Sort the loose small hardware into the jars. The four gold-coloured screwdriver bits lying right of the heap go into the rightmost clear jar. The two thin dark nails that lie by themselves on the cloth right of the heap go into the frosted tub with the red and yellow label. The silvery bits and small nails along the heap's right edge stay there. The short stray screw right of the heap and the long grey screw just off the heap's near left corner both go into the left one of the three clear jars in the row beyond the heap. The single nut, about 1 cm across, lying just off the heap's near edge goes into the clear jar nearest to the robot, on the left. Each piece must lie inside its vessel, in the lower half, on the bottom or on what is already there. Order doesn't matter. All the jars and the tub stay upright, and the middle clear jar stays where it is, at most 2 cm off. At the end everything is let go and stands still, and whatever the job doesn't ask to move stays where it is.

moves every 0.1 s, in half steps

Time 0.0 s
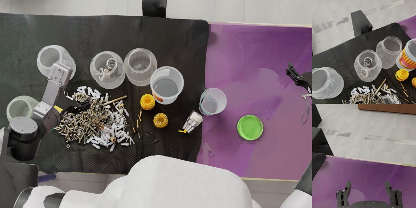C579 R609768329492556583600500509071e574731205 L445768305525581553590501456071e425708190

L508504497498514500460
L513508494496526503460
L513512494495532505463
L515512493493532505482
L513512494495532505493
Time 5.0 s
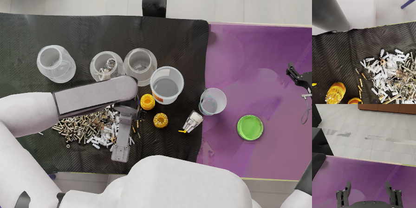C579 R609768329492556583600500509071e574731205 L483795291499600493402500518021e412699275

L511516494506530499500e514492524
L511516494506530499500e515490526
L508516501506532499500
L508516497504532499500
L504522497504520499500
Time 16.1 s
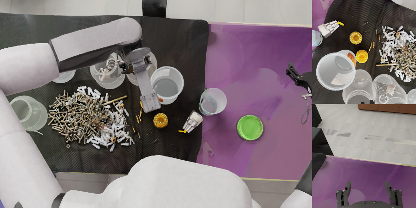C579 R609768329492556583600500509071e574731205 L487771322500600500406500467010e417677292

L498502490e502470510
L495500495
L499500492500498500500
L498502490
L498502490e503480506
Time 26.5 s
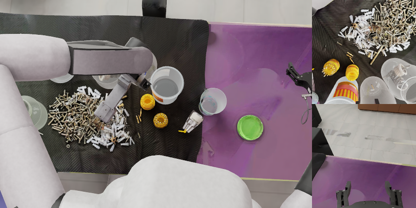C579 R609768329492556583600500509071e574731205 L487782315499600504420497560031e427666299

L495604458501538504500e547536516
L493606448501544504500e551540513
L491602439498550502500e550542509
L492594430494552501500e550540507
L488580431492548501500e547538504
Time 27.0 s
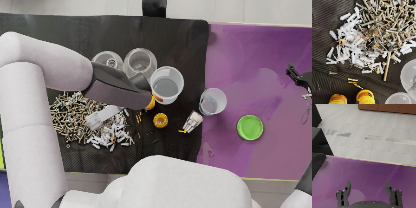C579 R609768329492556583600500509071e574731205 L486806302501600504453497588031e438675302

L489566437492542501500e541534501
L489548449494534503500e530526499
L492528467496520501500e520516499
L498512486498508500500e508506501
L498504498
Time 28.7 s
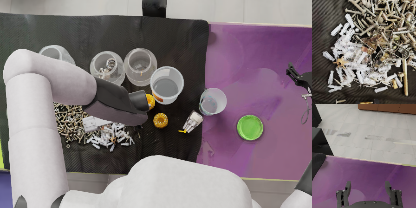C579 R609768329492556583600500509071e574731205 L485819293500600501473499596031e438688297

L500510498
L498510500
L502510500e485520486
L502506500e483520485
L499506496
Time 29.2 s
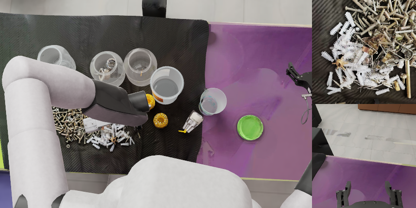C579 R609768329492556583600500509071e574731205 L485821293500600500473500596031e437691295

L498506498
L498504500500498500495
L498504500500498500495
L498504500500500500495
L496502501500500500495
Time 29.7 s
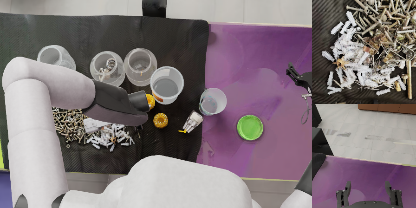C579 R609768329492556583600500509071e574731205 L485821293500600500472500596027e436692295

L496502501500500500495
L498502500500500500495
L498502500500500500495
L496502501500500500508
L496502501
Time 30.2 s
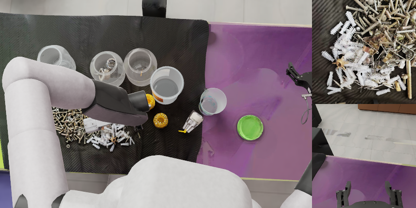C579 R609768329492556583600500509071e574731205 L485821293500600500473500596026e436691295

hold
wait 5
L498480500
L498458500
L498420502500488500500
L501392506500476500500
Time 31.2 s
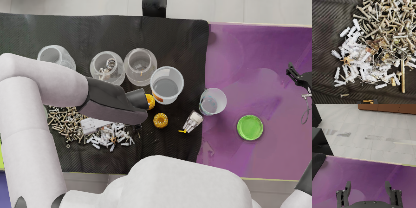C579 R609768329492556583600500509071e574731205 L484813292499600499469500595026e432687296

L505398517502478498500
L509416527502482498500
L506430546502480498500
L509434561502480498500
L509432584502476500500
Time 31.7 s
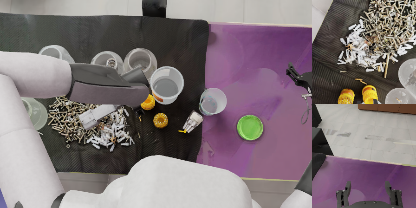C579 R609768329492556583600500509071e574731205 L485792299500600499451501587026e423677295

L511432600502474500500
L511430610504472499500e516448520
L510430606504472499500e524444520
L509436596504476501500
L506446582504480501500
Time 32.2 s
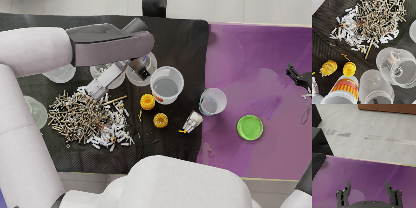C579 R609768329492556583600500509071e574731205 L488775323500600499432501573026e426666299

L507458564504484499500
L505464552502488500500e522464512
L501480528500494500500e520470509
L497492517
hold
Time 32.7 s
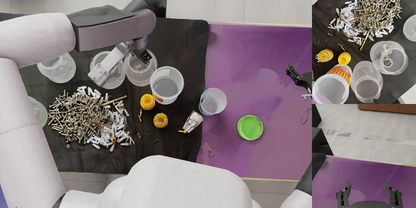C579 R609768329492556583600500509071e574731205 L489768332500600499426501567026e430661301

hold
hold
L500512502
L501522504
L500530500
L500532500e519502507
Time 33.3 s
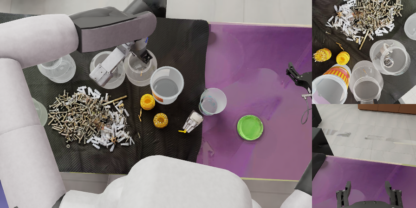C579 R609768329492556583600500509071e574731205 L489772333501600500426500567026e431663301

L500532500e524498508
L497528505
L497528505
L498530500
L500524500
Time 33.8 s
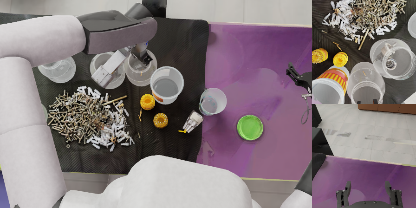C579 R609768329492556583600500509071e574731205 L489780334500600500426500567026e436664303

L500516498
L500514498e511498504
L500516498e511500504
L498510500500500502514
L498508500500500500505
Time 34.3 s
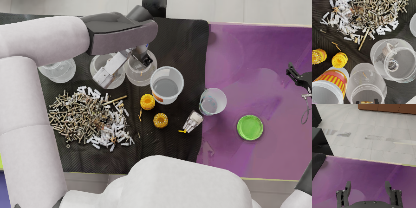C579 R609768329492556583600500509071e574731205 L489782334500600500426500567030e438665303

L500504498
L498500498
L497486492
L495472485
L488456453498482502495
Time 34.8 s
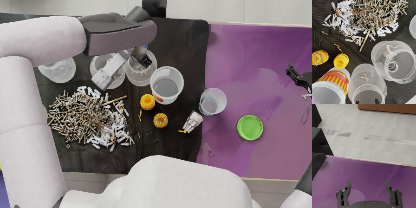C579 R609768329492556583600500509071e574731205 L488779331500600500423500564030e435663302

L483448426496466503495
L483446418496464501495
L480448422496464503495
L480450422496464503495
L482450422496464501495
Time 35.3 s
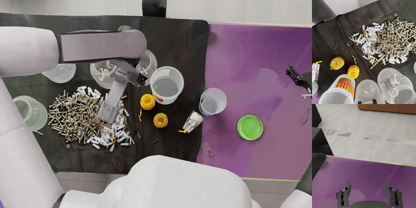C579 R609768329492556583600500509071e574731205 L484766311498600496406500534022e422655297

L480452422494464501495
L480452422494464501495
L490470453498480500495e461496472
L497488480500494498495e481504487
L501496494500498498495
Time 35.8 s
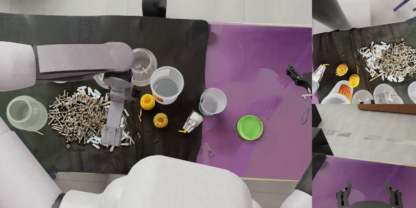C579 R609768329492556583600500509071e574731205 L481759299499600493401500515014e413652291

hold
hold
hold
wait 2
L502512500498496500500e505506503
L511544502494486499500e515524514
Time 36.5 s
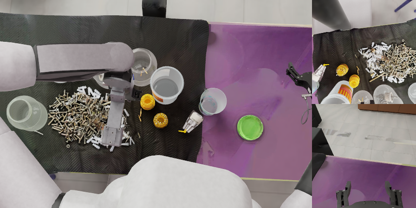C579 R609768329492556583600500509071e574731205 L481761299500600492401501512011e414654291

L520586500491474497500e531550525
L524624496489464498500e542576529
L524652488488460500500e551596526
L521668478490460502500e556610517
L515668469494464503500e553612503
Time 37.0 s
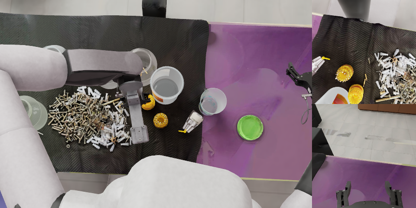C579 R609768329492556583600500509071e574731205 L487790299505599487402502481011e423672297

L507652460497468505500e545604492
L503620459499476504500e536584486
L501574469500486502500e522552488
L502530486e509522494
L501508496
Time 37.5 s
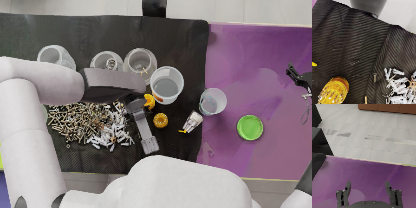C579 R609768329492556583600500509071e574731205 L488815293505599487407500464011e431689295

hold
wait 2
L504506499
L502510500
L502512500
L502510500
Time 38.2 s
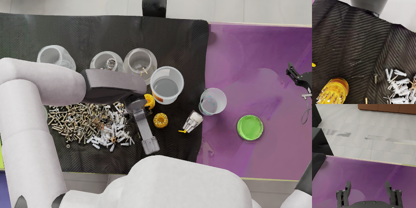C579 R609768329492556583600500509071e574731205 L488817293505599488407500463011e432690294

L502510498
L502510498
L502510498
L502506498
L502506498
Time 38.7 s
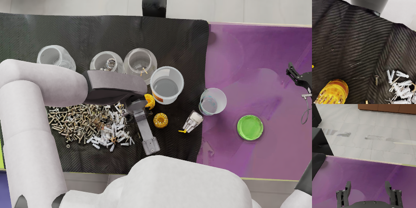C579 R609768329492556583600500509071e574731205 L488819293505599487407500463011e433691294

L502508498
L502510498
L502510498
L502506498
L502506498
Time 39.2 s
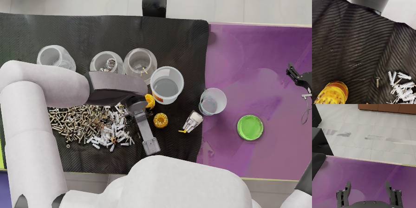C579 R609768329492556583600500509071e574731205 L488821292505599487407500463011e434692294

L502506498
L500506498500502500495
L500504498500502500495
L499504496500500500495
hold
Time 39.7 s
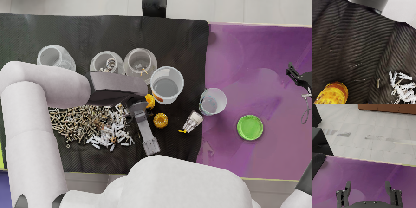C579 R609768329492556583600500509071e574731205 L489822292505599488407500464003e434693294

hold
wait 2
L500502498498500500508
L498480498
L496458499
L494418503504510499500
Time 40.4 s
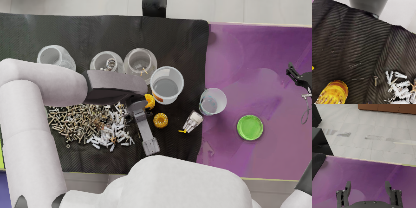C579 R609768329492556583600500509071e574731205 L488816292504599487406500465004e432689295

L492392503506520501500
L492398514506522501500
L490416524506518499500
L485430541504518501500
L481438554504518501500
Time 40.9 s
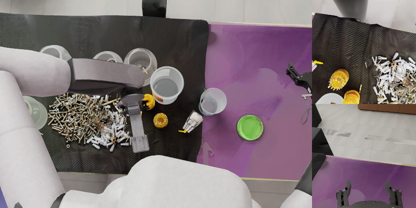C579 R609768329492556583600500509071e574731205 L485796295502599490402500481004e424675297

L488438579508522501500e481462497
L490434593508524501500e488462500
L508430604508522499500
L517430607510524500500
L523432597510524498500
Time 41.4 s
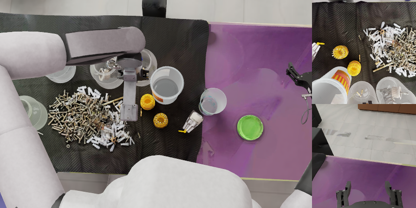C579 R609768329492556583600500509071e574731205 L486778319500600496400500505004e425664298

L522436592508522499500
L517450572506516499500
L514464554506512499500
L506482525504506499500
L504492510
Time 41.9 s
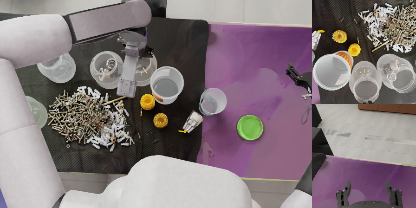C579 R609768329492556583600500509071e574731205 L489769332500600500401500516004e429660300

hold
hold
L500510502
L500522502
L498532498
L497534496
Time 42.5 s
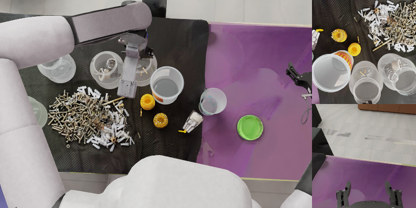C579 R609768329492556583600500509071e574731205 L489773333501600501401501516004e430662301

L497532496
L498532498
L498532498
L498530498
L498530498
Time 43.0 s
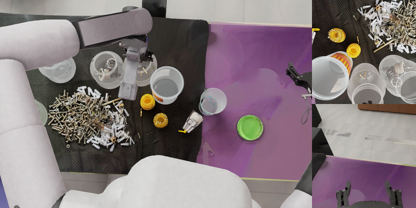C579 R609768329492556583600500509071e574731205 L489780333501600501401501516004e432666301

L498532498
L497532496
L497522496
L498516498
L500514500
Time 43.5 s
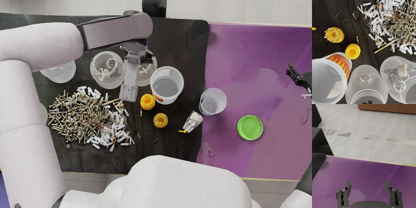C579 R609768329492556583600500509071e574731205 L489785333501600500401501516004e434669302

L500514498498500502514
L498512498498500502510
L498504498500500500505
L498500498
L497476494
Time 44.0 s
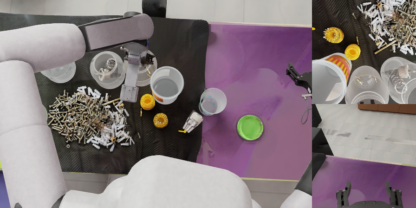C579 R609768329492556583600500509071e574731205 L489787333500600500401500516014e435670302

L499452492
L499446474500504500500
L500450455500508500500
L501448425500510500500
L500442407500512500500
